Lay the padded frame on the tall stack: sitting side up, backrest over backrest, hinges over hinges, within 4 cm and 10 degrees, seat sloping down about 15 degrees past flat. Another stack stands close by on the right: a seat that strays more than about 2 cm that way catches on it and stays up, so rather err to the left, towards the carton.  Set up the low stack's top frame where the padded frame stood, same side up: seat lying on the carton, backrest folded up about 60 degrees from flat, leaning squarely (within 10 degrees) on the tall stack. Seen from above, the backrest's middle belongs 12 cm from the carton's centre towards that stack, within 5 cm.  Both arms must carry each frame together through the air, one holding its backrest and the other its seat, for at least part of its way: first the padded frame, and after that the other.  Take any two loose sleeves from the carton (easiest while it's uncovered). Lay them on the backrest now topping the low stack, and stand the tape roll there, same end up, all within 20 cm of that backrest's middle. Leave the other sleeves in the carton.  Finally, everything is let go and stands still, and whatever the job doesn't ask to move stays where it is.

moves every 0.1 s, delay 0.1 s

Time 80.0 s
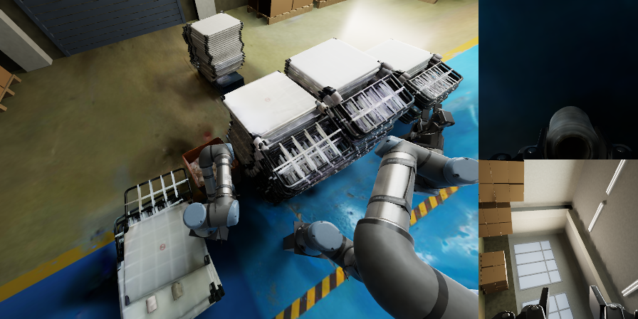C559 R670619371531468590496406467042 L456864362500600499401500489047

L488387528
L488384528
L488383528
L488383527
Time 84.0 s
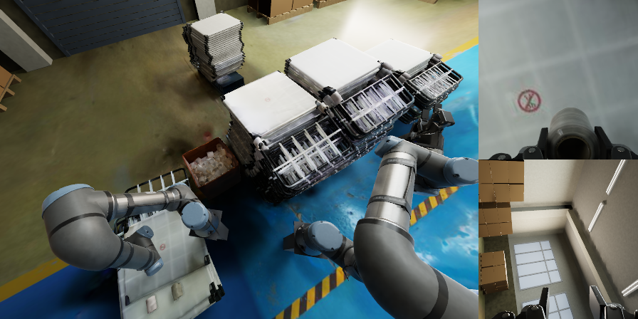C559 R670619371531468590496406467042 L344779238501600496513496401047

L548499389499479499490
L549499389499479499490
L547507395499480499490
L546515400499481499490
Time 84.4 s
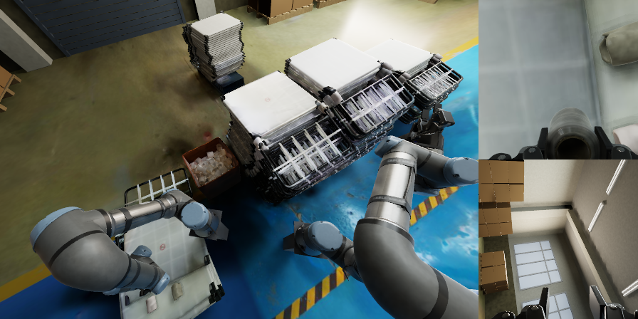C559 R670619371531468590496406467042 L355779211502600496531495405047

L536531422500485500490
L528546442500489500490
L518552464500493500490
L510554479500496500490
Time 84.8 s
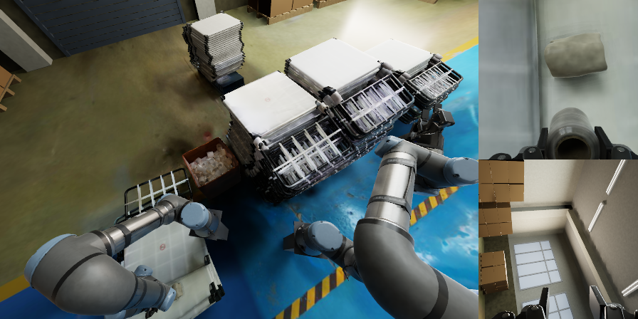C559 R670619371531468590496406467042 L363785195503600496541495409047

L505546490
L502538495
L501525498
L500515499
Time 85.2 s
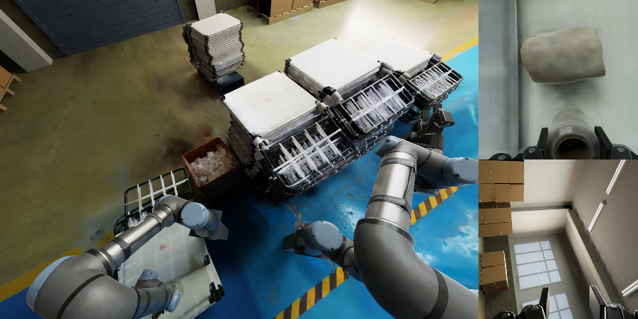C559 R670619371531468590496406467042 L365798191503600496543495410047

L500508499
L500504499
hold
hold
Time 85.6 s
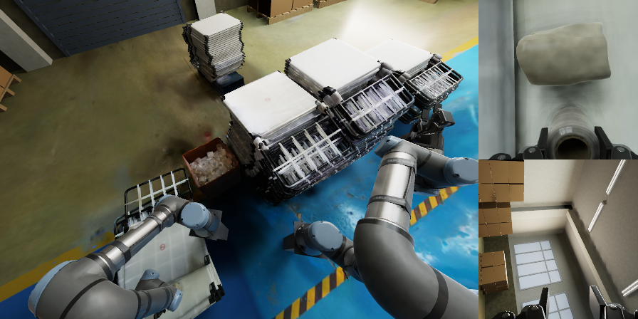C559 R670619371531468590496406467042 L365800191503600496544495410047

hold
hold
hold
L500499500500500500515
L500499500500500500515
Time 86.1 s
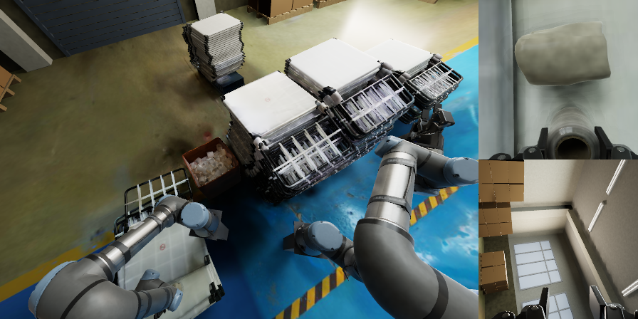C559 R670619371531468590496406467042 L365800191503600496544495410047

L500499500500500500515
L500499500500500500515
L500499500500500500515
hold
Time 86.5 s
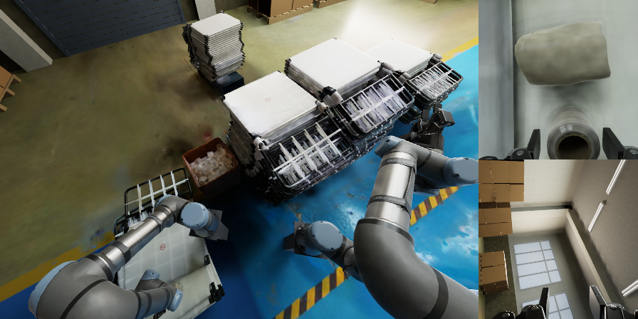C559 R670619371531468590496406467042 L365800191503600496544495410062

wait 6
L500490500
L500480500
L500463501
L499448501
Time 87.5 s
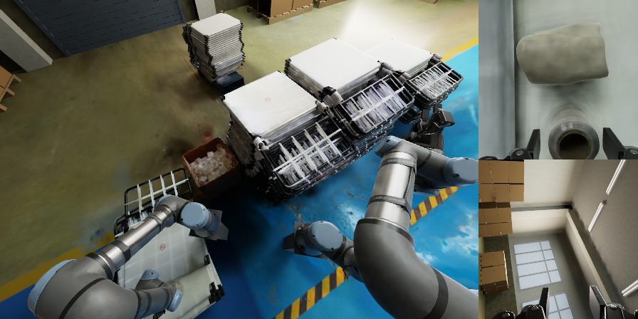C559 R670619371531468590496406467042 L365798191503600496544495410062

L492442517500510500500
L484440533500520500500
L472455556501535500500
L464470575502546500500
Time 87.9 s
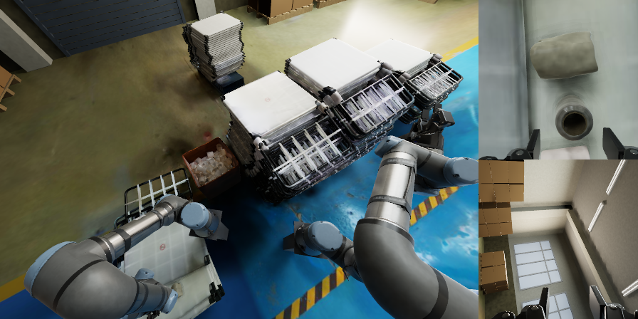C559 R670619371531468590496406467042 L364785194503600496537495407062

L457483588502554500500
L454492595502558499500
L452496598502560499500
L452498600502561499500
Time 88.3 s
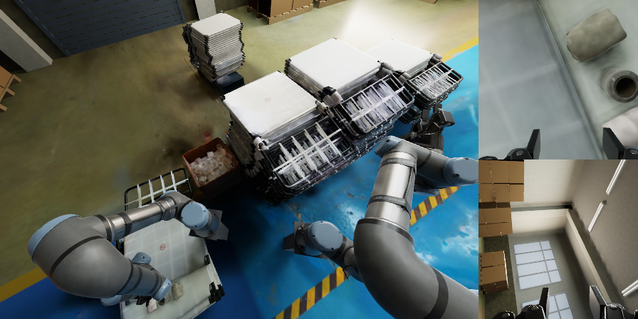C559 R670619371531468590496406467042 L352779216501600497490497401062

L452499601502562499500
L453500602502562499500
L454501603502562497500
L455502605502562496500
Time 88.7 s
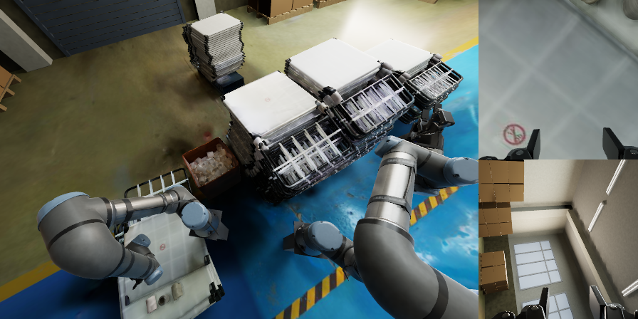C559 R670619371531468590496406467042 L340779240501600498442499418062

L457503607502562494500
L458503607501562492500
L461505609500562490500
L463506611498561488500
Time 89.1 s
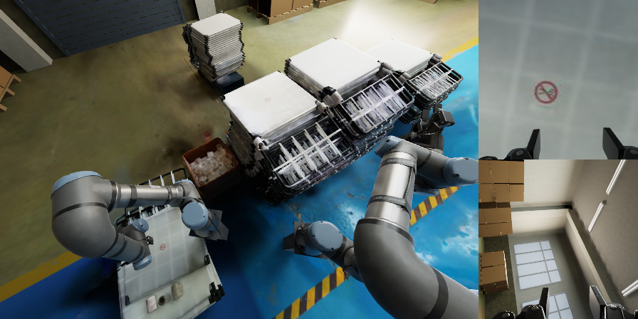C559 R670619371531468590496406467042 L329780266505600498410504458062

L466507612497561486500
L467508613496560485500
L469509614495560484500
L469509614494560483500
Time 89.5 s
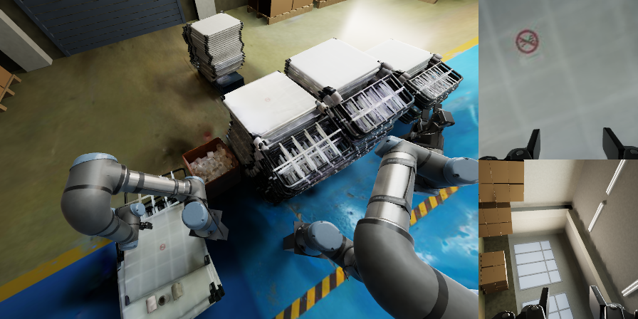C559 R670619371531468590496406467042 L320781292514599490401514506062

L470509614494560483500
L470509614494560483500
L470509614494560483500
L470510614494559483500
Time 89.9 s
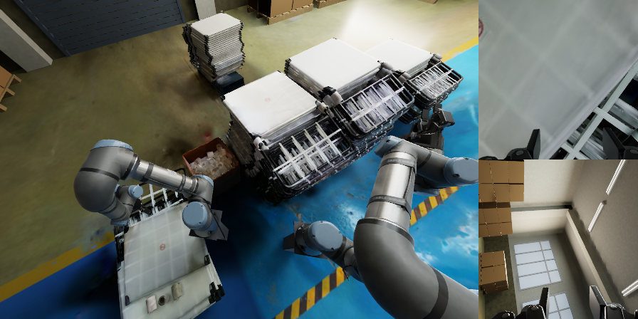C559 R670619371531468590496406467042 L312783319519595477419529552062

L475523597494554484500
L481537581494548486500
L491549549496534490500
L499556522497522493500
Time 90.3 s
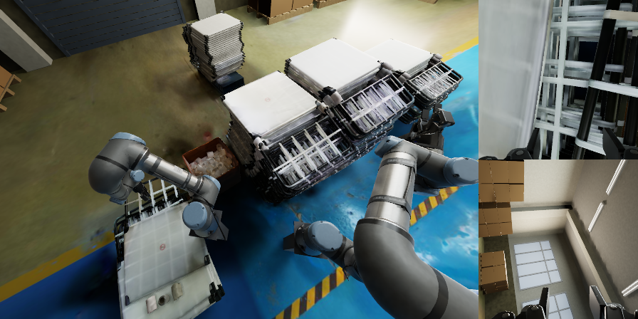C559 R670619371531468590496406467042 L306789341518592464453540578062

L504552503498513496500
L506546493499506498500
L505533492500503499500
L503521494
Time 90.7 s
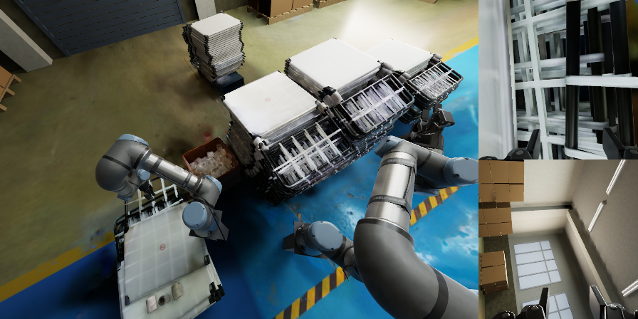C559 R670619371531468590496406467042 L306801342517591461462542582062

L503512496
L502507498
L501504499
L501503499
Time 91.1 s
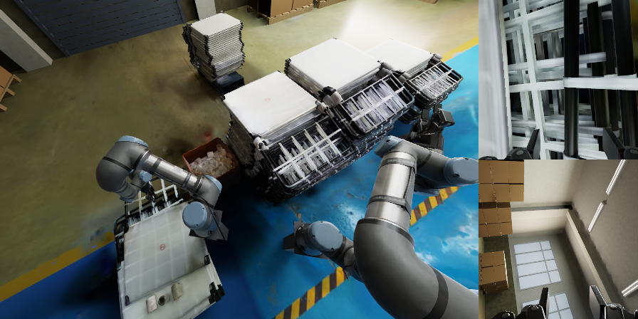C559 R670619371531468590496406467042 L307803341517591461462542582062

L501502500
L501502500
L501502500
L501502500
L501502500
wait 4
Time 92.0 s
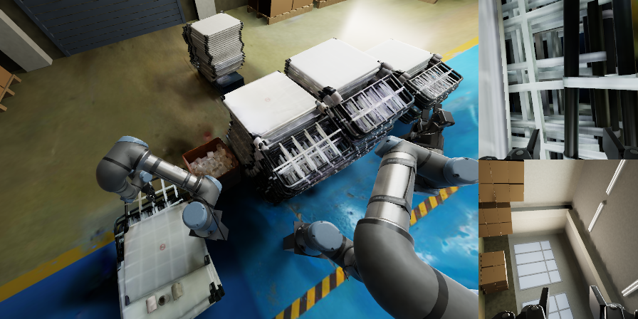C559 R670619371531468590496406467042 L307804341518591461463542583062

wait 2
L500504499500500500470
L501508497500500500470
L502515496500500500470
L503520494
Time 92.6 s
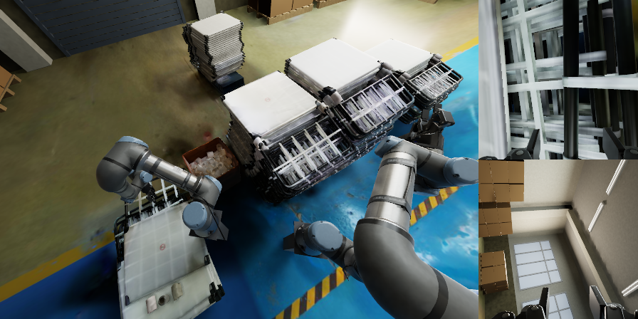C559 R670619371531468590496406467042 L307805341518591462463542583051

L504525492500500500481
L505528490
L505529489
L505528488
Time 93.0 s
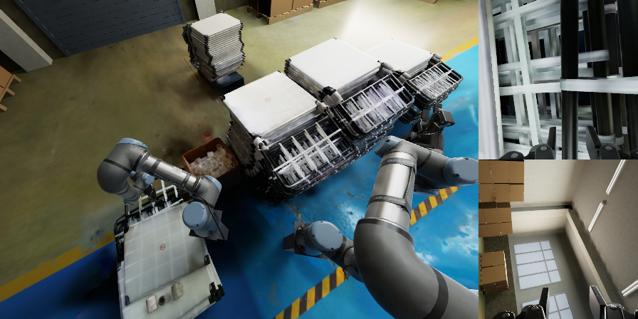C559 R670619371531468590496406467042 L308811339518591462463542583032

L505526489
L505523489
L504519491
L503516492
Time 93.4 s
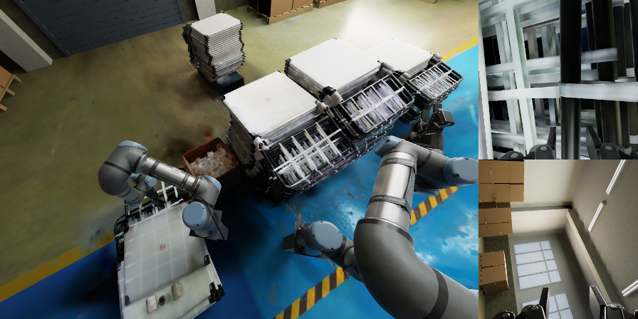C559 R670619371531468590496406467042 L309817337518591462463542583032

L502511494
L502507496
L501504497
L501502498
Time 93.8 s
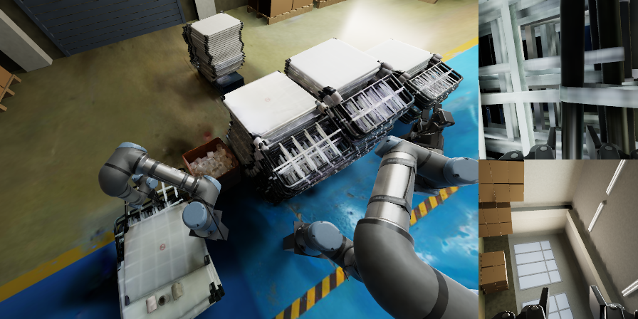C559 R670619371531468590496406467042 L310820336518591462463542583032

hold
hold
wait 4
R493502506501498502518 L500500501500500500468
R487503513501496503518 L500500501500500500468
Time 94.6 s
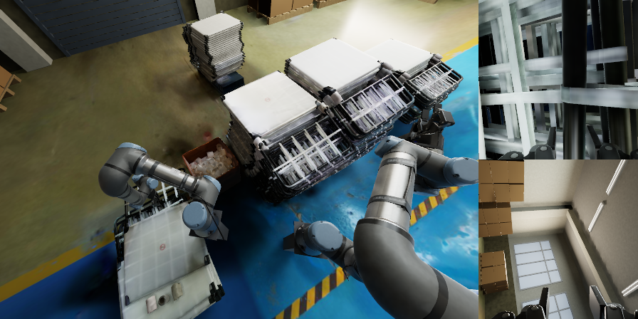C559 R670619372531468590496406467042 L310820335518591462463542583032

R477506522501493505518 L500500501500500500468
R470507529502491507518
R461510536502489509500 L499493501499500500479
R455511541502488510500 L499486501498500499480
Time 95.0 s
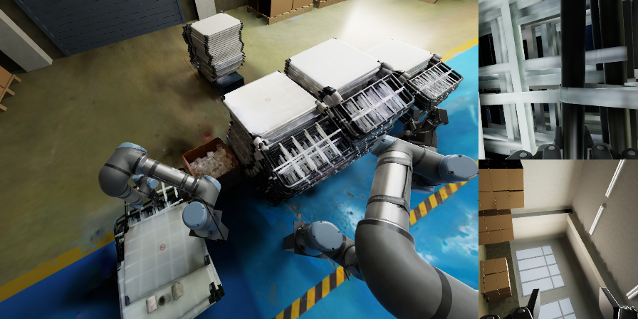C559 R664620377527468591502406466060 L310820335518591462463542583021

R446513545501486511500 L498475502497500499480
R440515548501485512500 L497465503496500499490
R433516549501484513500 L495454503495500499490
R429517549501483514500 L495446503495500499490
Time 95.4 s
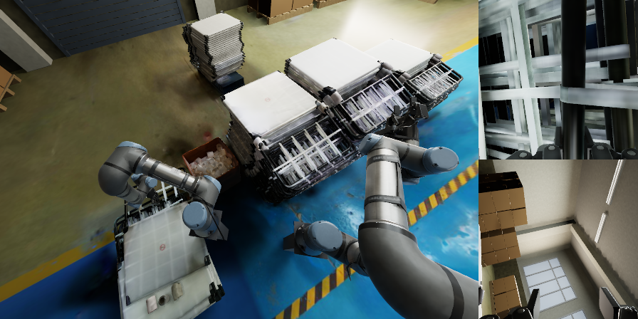C559 R651623388519469593515407466060 L311815335519589459464545581021

R425518547500483514500 L495436501494500498490
R423518545500483514500 L495429499493500498490
R421518542500483514500 L497420495491500497490
R419518540499483514500 L498413493489500496490
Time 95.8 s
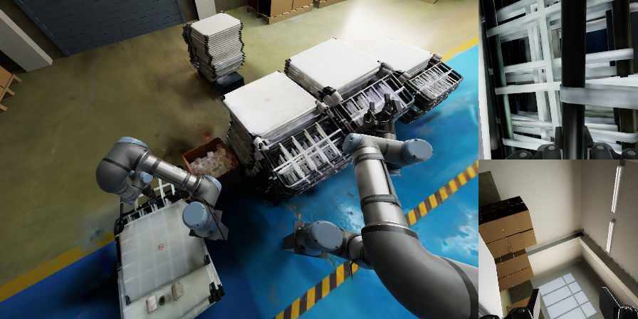C559 R635626398510470595528409468060 L310803335521587455464550579021

R417518536499483514500 L500404487487500495490
R416518533499482513500 L502397483486500494490
R415519530498482513500 L504393476485500494490
R414519527498482513500 L506390471484500494490
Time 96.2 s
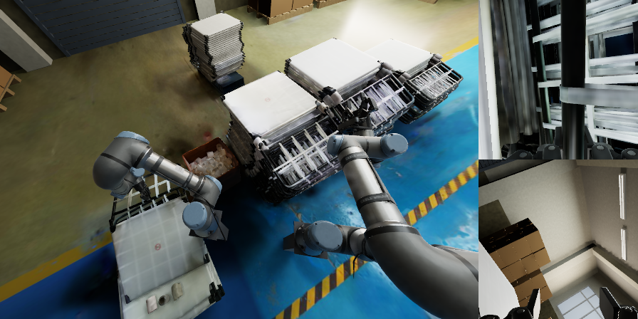C559 R615630406500471596543413474060 L311781332525581446467559573021

R413519523498483513500 L508389466485500495490
R412519520497483513500 L509389462487500495490
R412519516497483513500 L509390459493500498490
R411519514497483513500 L509391457498500500490
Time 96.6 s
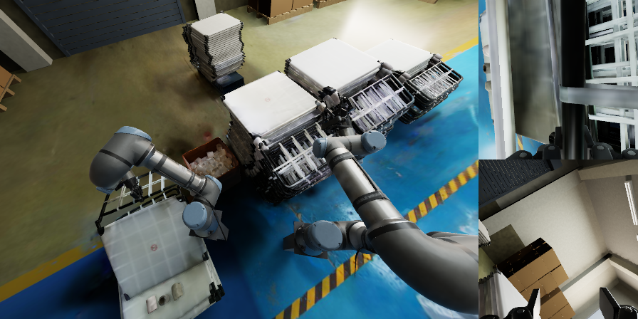C559 R595635412489472595555418483060 L313756325529572437470570566021

R411519510496483513500 L509393455506500503490
R411519507496483513500 L510395454513500506490
R410519504496483513500 L508397452520500510490
R410520501496483512500 L508400451526500512490
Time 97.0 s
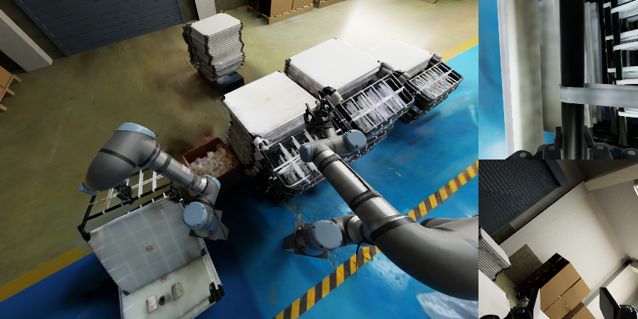C559 R571640415477473594566425495060 L315727313528575441469566569021

R410520497495483512500 L506406450529500514490
R410520494495483512500 L504412449531501515490
R411520490494483512500 L502422451530501515490
R411520488494483512500 L500430453529501515490
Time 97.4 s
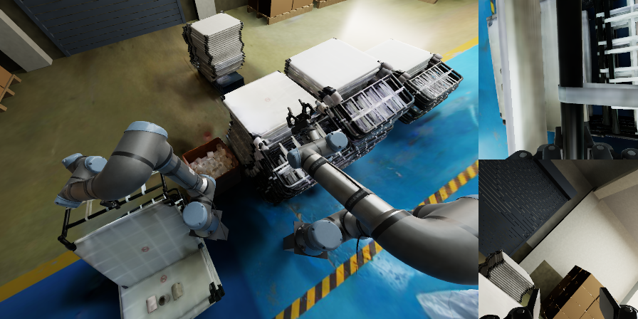C559 R552644414467474591572431506060 L317708302521588458463547580021

R412521484494483512500 L498434460527500514490
R413521482494483512500 L496436466526499514490
R413521479494483512500 L491429481523497512490
R414522476494483512500 L486421494520495511490
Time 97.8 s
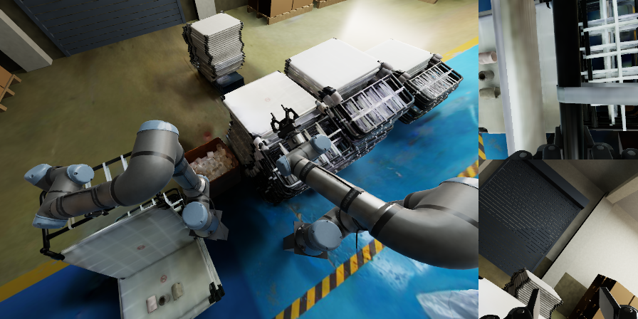C559 R528649410456475586577441522060 L317691291510598483459519589021

R415522473493483512500 L478417518515492509490
R416522470493483512500 L473416537511489508490
R417523468492483511500 L467424559507484506490
R418523465492483511500 L464433574505480504490
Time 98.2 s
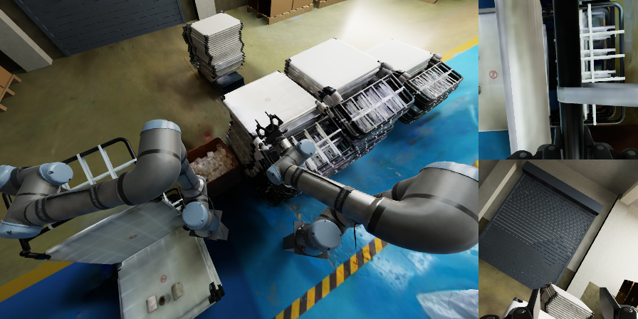C559 R507654404447474581579450536060 L311672295503600495451506587021

R420525463492483512500 L462449588503475503490
R421525461492483512500 L461461596502472502490
R422527459491483513500 L462474603501470502490
R424528458491482513500 L464483606501468501490
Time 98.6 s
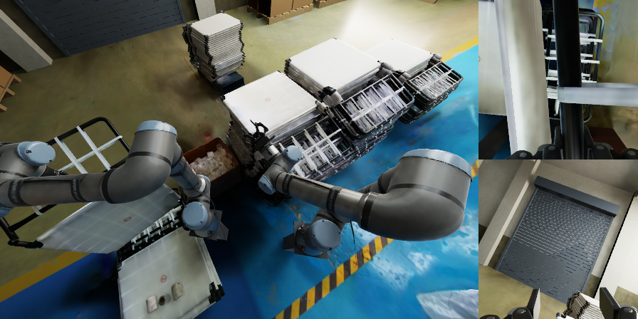C559 R488660395438474574577461551060 L301661316502600498434503575021

R425532457490482514500 L468489608500466501490
R427534457489482514500 L472492608500465501490
R431543463488483516500 L478494606500464501490
R435550469487484518500 L484495604500463501490
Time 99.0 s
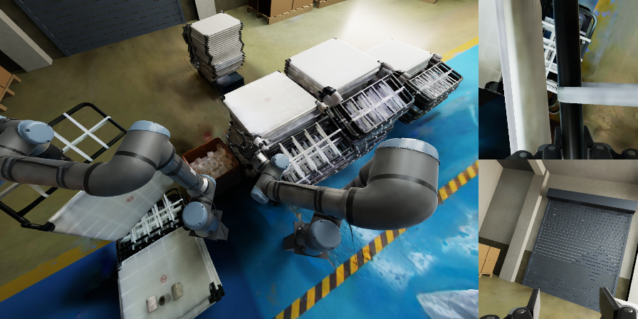C559 R470667384431472566572474565060 L293659341502600498416503554021

R448562482488487516500 L492496600500463501490
R460572493490490513500 L498496596500463501490
R473580500492493508500 L508496592500463501490
R482586504493494504500 L515496590501463501490
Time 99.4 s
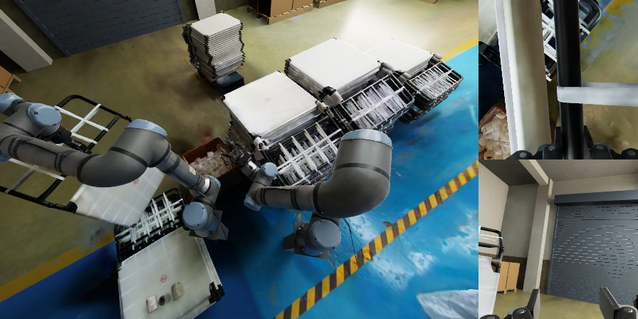C559 R458682381428470562567490573060 L291658365502600499403503525021

R490589505494496500500 L526496589501463501490
R497590505494496497500 L534497588501462501490
R503591504493497494500 L546497588501463501490
R507592503493497492500 L554497589500463500490
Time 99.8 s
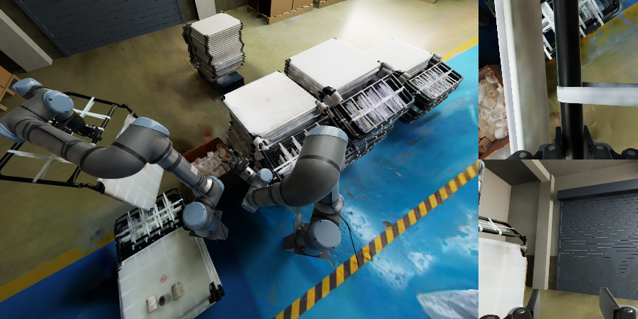C559 R455703382425473561564494576060 L297659386502600499400502494021

R506591506492497491500 L563497588500464500490
R504591509492498490500 L570497587500465500490
R493583520493498493500 L576497583500466501490
R482576531495498495500 L580497580501467501490
